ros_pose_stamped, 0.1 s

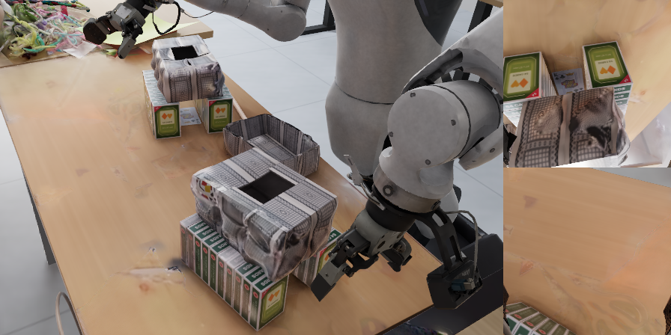R 457 -352 196, 79 20 -58, 25 -97 1, 121. L 386 396 153, 17 -14 -98, 98 15 15, 121. Camera 745 679 630, -46 -67 -58, -84 53 5
right_pose: {position: {x: 0.4569, y: -0.3522, z: 0.1960}, orientation: {x: -0.882, y: -0.114, z: -0.453, w: 0.055}}
right_gripper: {position: 0.1206}
left_pose: {position: {x: 0.3863, y: 0.3961, z: 0.1535}, orientation: {x: 0.654, y: 0.748, z: 0.004, w: 0.111}}
left_gripper: {position: 0.1206}

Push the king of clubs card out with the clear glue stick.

left_pose: {position: {x: 0.3715, y: 0.3959, z: 0.1468}, orientation: {x: 0.645, y: 0.760, z: -0.012, w: 0.074}}
